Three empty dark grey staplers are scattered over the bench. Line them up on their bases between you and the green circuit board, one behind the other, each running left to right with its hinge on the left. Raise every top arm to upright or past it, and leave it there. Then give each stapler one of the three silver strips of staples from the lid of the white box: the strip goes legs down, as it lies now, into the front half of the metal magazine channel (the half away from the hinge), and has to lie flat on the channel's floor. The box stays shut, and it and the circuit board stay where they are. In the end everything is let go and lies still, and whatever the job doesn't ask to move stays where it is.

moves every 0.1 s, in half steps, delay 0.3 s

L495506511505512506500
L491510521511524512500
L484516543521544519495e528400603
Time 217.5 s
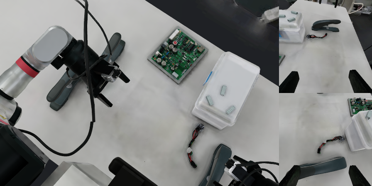C574 R566724255453576545566496575086e569689170 L485718315568554449447487416086e402688300

L478524555530560525494e555372618
L474526570539564526493
L477524571542566521500
L480522571543566516494
L481522573544566510500
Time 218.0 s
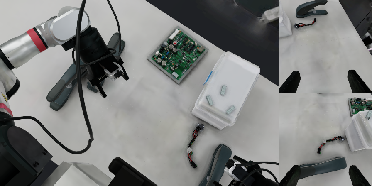C574 R566724255453576545566496575086e569689170 L481722322543568441426490434082e407673316

L480522571543566506494
L482524567544566500500
L482526564543566494494
L481526563543566491500e482468503
L479528560539562486494e468468501
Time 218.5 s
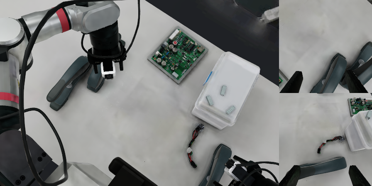C574 R566724255453576545566496575086e569689170 L474730341499593464400496492072e424655327

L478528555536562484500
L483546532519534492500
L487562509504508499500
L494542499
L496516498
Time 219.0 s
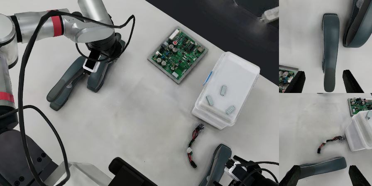C574 R566724255453576545566496575086e569689170 L471738357500600499411501546064e419651327

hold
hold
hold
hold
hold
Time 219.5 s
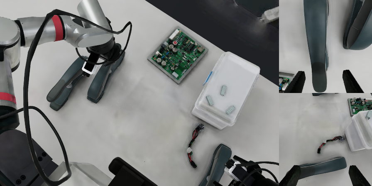C574 R566724255453576545566496575086e569689170 L470744357500600500412500547064e420654326

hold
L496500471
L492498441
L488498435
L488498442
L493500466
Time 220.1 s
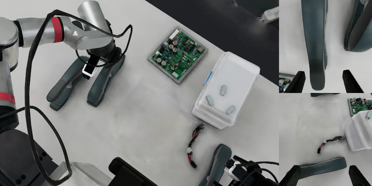C574 R566724255453576545566496575086e569689170 L470744354501600500412500547064e418654326

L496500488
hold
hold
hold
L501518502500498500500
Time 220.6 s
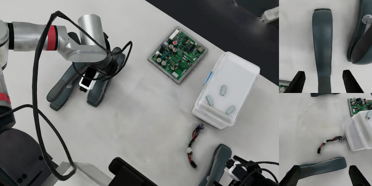C574 R566724255453576545566496575086e569689170 L468744344500600500412500548064e414652325

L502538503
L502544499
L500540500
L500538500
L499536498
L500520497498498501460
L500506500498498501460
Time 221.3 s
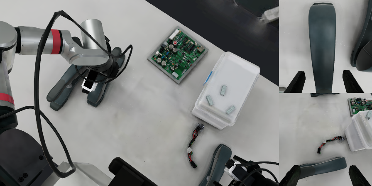C574 R566724255453576545566496575086e569689170 L469753345501600500412500547064e416657325

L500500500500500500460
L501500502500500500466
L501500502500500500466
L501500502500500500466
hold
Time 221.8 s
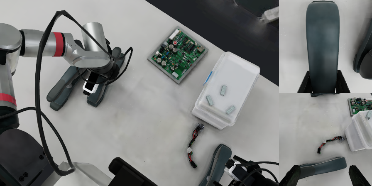C574 R566724255453576545566496575086e569689170 L468756345500600500411500546034e418659325

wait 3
L502470503
L503440508
Re518472487 L512400516
Re524464482 L516380518
R501504494 L518372519
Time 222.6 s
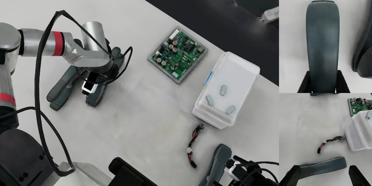C574 R566724255453576545566496575086e569689170 L468753344499600499411500546034e417657325

L517374517
Re522462486 L532398499503518498490
Re530452483 L546422485503536498490
R501502494 L559456462500554497490
L566478455500564497490
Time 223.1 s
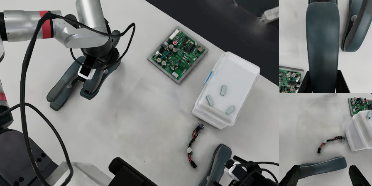C574 R566724256453576545566496575086e571685168 L470726347499600499412499548034e414644326

Re522460489 L567492447499568498490
Re525454490 L567494447499568498490
R500502497 L569496445500568497490e559490507
L569494445502568499490e563484506
L567492447502568499490
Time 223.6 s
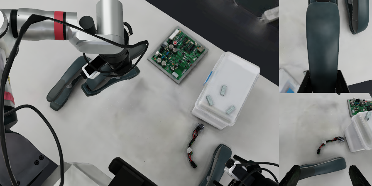C574 R566723256453576545566496575086e575679166 L484718337499600500448500586034e422643328

Re515470497 L569494445499568498490
R502506499495512496500e512468486 L566496445500568500490
R502516496489526491500 L567494447502566499490e573486492
R499526496482544486494 L561500451502566499490e569480490
R498532494476556483494 L557506459502566499490
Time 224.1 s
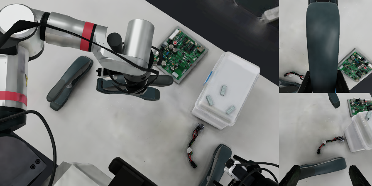C574 R566724256455577545568496574086e577675165 L501718323500600500509500600034e438643328

R494534492472560485492 L538540470500544500490
R493534493469562488495 L523568481499520498490
R490534497468564493493 L501592494498508501490
R490532500469562498500 L491598501e511540492
R490534500470562502494e512528575 L485598506e507542493
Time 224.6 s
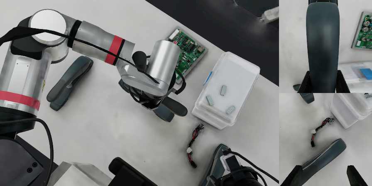C574 R568732254487591540594498533077e578673165 L514723313501600500556499583034e452645326

R490534500469564505500e530494579 L487596502
R494532495470558509494 L490576500
R498530494473552510500 L495554496
R501522494481538508500e523470542 L499540496
R504514495489522505500 L499538496
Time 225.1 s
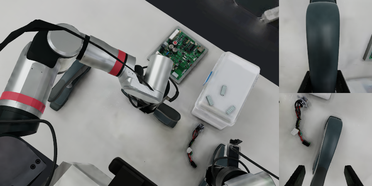C574 R566740252504599513596500473068e580680181 L512747315500600500558499582034e454656324

R502508496494510502500 L500522497500500500526
R499504498e506490505 L502506496500500500526
Re507488503 L502500496500500500522
R503502498 L500500497500500500506
R502502496
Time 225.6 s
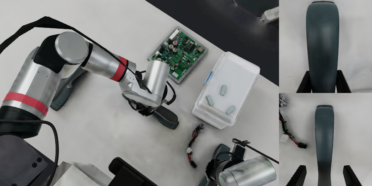C574 R566744252501600500586500450065e584677190 L511756315500600500558500582045e455661322

R502502496
hold
hold
hold
hold
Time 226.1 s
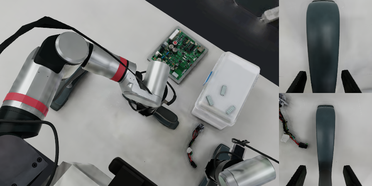C574 R566744252500600500586500450065e584676190 L511756315500600501558499582060e455661322

hold
R500518500 L500466500
R500536500 L500434500
R496544498 L487412512500490497500
R494542499e502498506 L467406516500478497500
R494538499e504492509 L428440530500454500500
R502532499 L404474537502436499500
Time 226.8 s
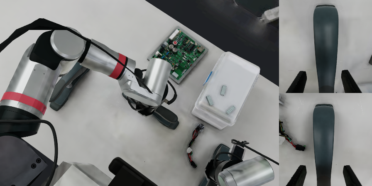C574 R566749251501600500586500449065e584677190 L510748314500600500557500582060e452657324

R502518499500500500460 L383496540500430500500
R497506502501500502460 L381500536500432500500
R496500501501500502460 L379502538498432501500
R498500501500500500467 L379500538498432501500e388480482
R498500501500500500466e507488507 L378500539501430502500e395478474
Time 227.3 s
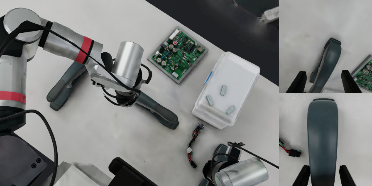C574 R566756251500600500586500449051e583677191 L492737320501600500517500599060e434647329

R498500501500500500466e507486507 L379500538500430500500
L381500536500430500500
L379500538501430502500
L383504532500432503500
L389508533500432503500
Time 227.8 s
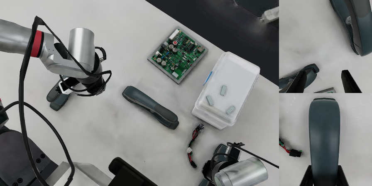C574 R566756251500600500586500449034e584676192 L459737331501600500449500586060e406639323

L430532523500462500500
L468554511501490502500
L492538499
L496512498
L497502502
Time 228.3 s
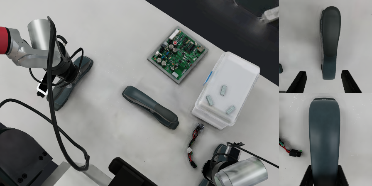C574 R566756251500600500586500449034e584676192 L437741338500600500415500553060e395633317

L497502502
hold
hold
hold
hold
R498468497
